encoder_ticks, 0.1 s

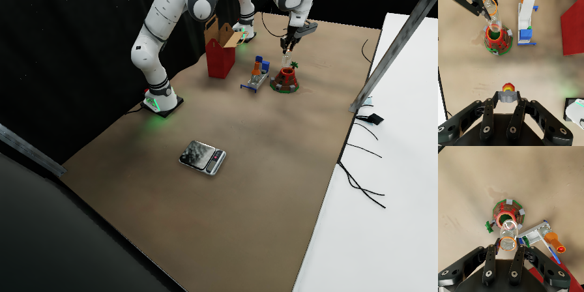R joints 36 43 11 -64 2 108 74, 524 25 227, -10 12 -99, -50 -86 -5, 44. L joints -18 -3 -11 -121 0 119 61, 469 267 299, 0 0 -100, -100 -1 0, 49. Camera 811 -1087 771, -37 48 -80, 84 54 -6
2462,2542,2175,1315,2071,3276,2885,44,1842,2010,1921,668,2044,3399,2739,49

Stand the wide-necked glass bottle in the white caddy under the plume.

2459,2520,2186,1293,2049,3267,2798,4,1842,2010,1921,668,2044,3399,2739,8
